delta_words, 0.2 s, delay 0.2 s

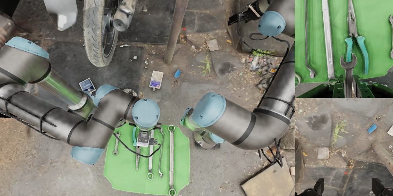R 458 591 640, -11 90 43, -97 -1 -22, 88. L -4 710 134, -2 100 7, -99 -3 14, 20. Camera 1049, 1 93 36, 100 -1 0

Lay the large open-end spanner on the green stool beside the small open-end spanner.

L left 87 down 21 near 65 tipaway 1 ccw 5 tipright 2 close 20
